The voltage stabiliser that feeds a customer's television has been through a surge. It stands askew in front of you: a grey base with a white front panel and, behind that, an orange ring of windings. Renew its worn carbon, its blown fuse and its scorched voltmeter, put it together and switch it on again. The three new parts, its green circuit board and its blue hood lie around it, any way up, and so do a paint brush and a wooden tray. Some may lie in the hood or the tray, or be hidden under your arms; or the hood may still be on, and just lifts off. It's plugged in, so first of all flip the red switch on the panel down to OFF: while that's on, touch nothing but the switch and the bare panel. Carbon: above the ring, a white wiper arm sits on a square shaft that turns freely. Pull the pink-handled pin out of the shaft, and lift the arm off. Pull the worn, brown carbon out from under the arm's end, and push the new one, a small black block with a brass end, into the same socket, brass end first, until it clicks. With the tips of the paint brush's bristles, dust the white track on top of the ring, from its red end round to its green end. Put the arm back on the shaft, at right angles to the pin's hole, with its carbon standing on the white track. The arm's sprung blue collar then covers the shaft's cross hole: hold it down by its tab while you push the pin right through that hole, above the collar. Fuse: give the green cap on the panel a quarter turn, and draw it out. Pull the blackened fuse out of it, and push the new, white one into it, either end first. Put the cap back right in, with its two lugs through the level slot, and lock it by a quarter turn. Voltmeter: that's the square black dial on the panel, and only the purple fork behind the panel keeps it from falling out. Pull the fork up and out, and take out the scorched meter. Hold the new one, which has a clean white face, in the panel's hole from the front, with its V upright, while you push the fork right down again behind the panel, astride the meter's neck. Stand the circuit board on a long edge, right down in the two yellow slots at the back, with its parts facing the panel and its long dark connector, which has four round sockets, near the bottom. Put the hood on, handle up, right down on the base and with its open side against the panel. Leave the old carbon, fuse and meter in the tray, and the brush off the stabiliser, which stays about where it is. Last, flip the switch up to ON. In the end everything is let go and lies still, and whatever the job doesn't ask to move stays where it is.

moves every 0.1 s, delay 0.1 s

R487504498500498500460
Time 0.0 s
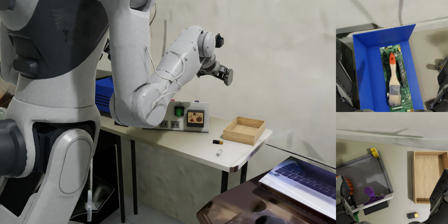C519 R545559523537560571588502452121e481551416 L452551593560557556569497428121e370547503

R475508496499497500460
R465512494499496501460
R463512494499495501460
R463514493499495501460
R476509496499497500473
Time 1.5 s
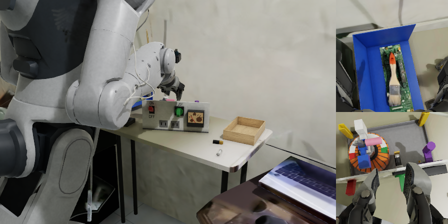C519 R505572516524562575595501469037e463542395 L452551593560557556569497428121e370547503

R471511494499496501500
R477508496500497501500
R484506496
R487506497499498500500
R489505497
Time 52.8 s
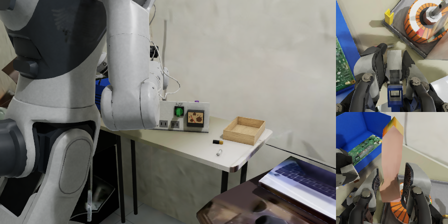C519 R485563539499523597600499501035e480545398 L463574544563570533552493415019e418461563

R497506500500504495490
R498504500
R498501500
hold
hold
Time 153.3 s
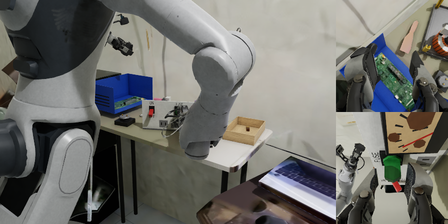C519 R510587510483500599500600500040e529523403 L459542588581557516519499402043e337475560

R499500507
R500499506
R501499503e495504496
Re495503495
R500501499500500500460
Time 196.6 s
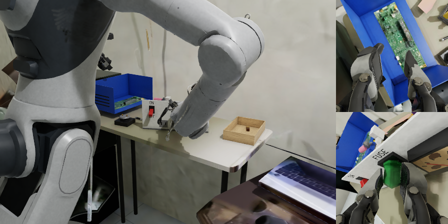C519 R510586513489519598565575492025e532516398 L433558584561573531547498412027e397433558

R499504499502501521490
R496510497500500521490
R500500500500500500490
R500500500500500500490
R496493502502499508490
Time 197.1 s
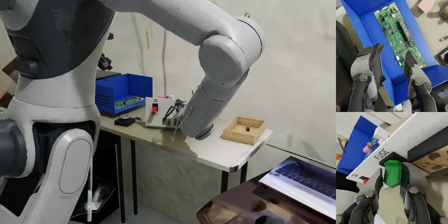C519 R513585513488517598562578494025e532515398 L433558584561573531547498412027e397433558

R495490504502500506490
R493494503501500503490
R494494503502500504516
R494494503502500504516
R494494503502500504514
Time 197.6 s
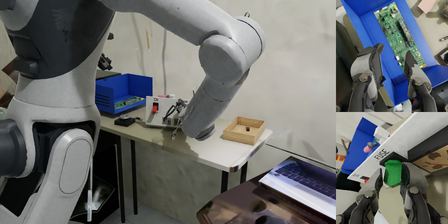C519 R512583514486514598560580497035e532515398 L433558584561573531547498412027e397433558

R498498501500501503506
hold
hold
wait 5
R500502500499502501500
R500504500498502499500
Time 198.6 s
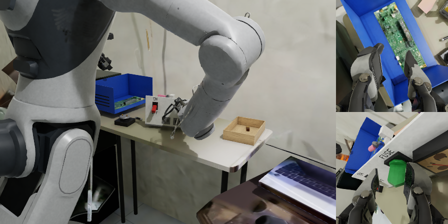C519 R511582514486514598560580497038e532515399 L433558584561573531547498412027e397433558

R500505500498503498500
R501504499498504499500
R502504499498504499500
R502504499498503498500
R502504499498503498500
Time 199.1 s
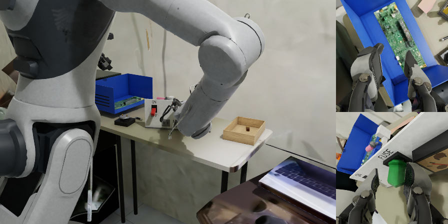C519 R511584514489519598565576493037e532516398 L433558584561573531547498412027e397433558

R502504499498503498500
R502505499498503497500
R502507499497503497500
R501508498498504497500
R501508498498504497500
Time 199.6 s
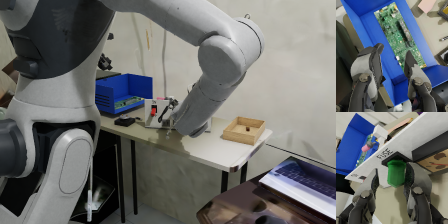C519 R511585514494520598569572489037e531516398 L433558584561573531547498412027e397433558

R501508497500504499500
R499503498503504501500
R497502498504504502500
R497502498504504502500
R497502498502502501500
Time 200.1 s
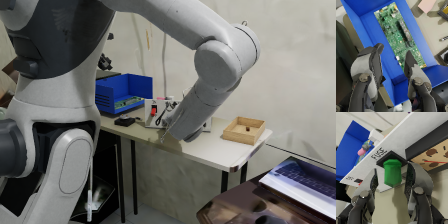C519 R512586514502516599567573487040e530519399 L433558584561573531547498412027e397433558

R497502498
R498501499
R498501499
R498501499
R498501499
R498501499
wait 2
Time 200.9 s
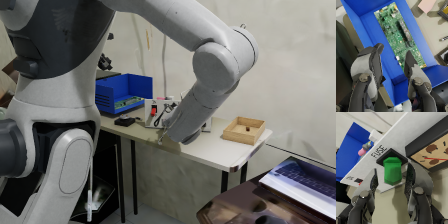C519 R511587513502516599567573487040e529520399 L433558584561573531547498412027e397433558

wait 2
R500500499501500501500
R500500499501500503500
R501501499501500504500
R501501499501499504500
hold
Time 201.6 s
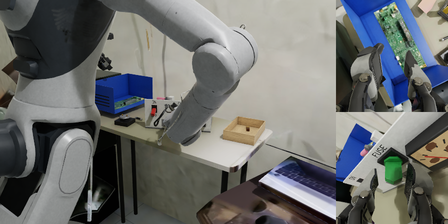C519 R511587513501514599564576489040e529520399 L433558584561573531547498412027e397433558

hold
R501500500500500500460
R501500500500500500460
R501500500500500500472
R501500500500500500477
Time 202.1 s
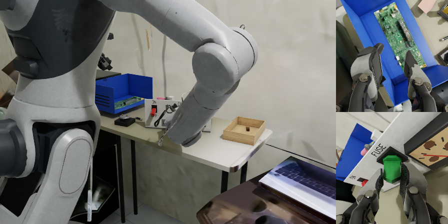C519 R511587513501514599563577489024e529520399 L433558584561573531547498412027e397433558

R501500500500500500477
R501500500500500500477
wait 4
R500500500501500502490
R500500500501500504490
R500501501501500505490
R500500501501500506490
R500500501501500506490
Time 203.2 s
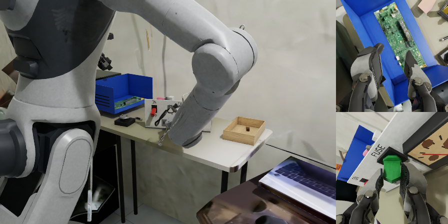C519 R511587513499512599557581490024e529520399 L433558584561573531547498412027e397433558

R500500500501500505490
R500500500501500505490
R500500500501501506490
R500500501501501506490
R499501501501500506490
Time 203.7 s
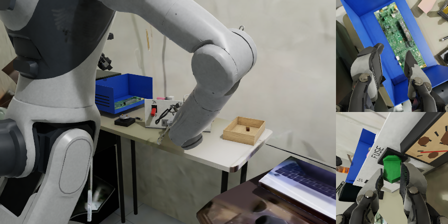C519 R511587513499510599549587492024e529521399 L433558584561573531547498412027e397433558

R500501500501500503490
R500500500
hold
hold
R500500501501500505490
R500500501501500509490
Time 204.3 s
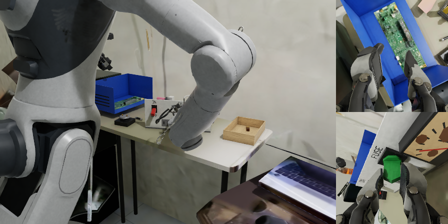C519 R511587513498509600544590493024e528522400 L433558584561573531547498412027e397433558

R500500501501500511490
R500500501502500511490
R500500501502500511490
R500500501502500510490
R500500501502500510490
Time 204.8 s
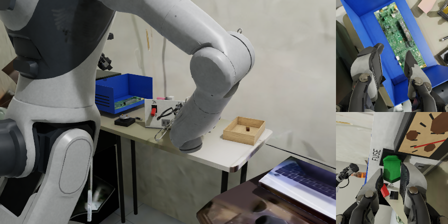C519 R511587513496505600526597496024e528523401 L433558584561573531547498412027e397433558

R500500501502500511490
R499500501502500511490
R499500501503500511490
R499500501503500511490
R499500501502500511490
